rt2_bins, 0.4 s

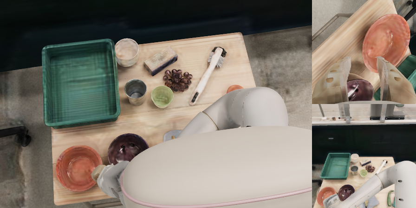R 354 233 86, 32 36 -88, 57 66 48, 54. Camera 54 110 1362, 38 -8 -92, -20 -98 0

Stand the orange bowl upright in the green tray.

0 136 137 107 130 128 127 176
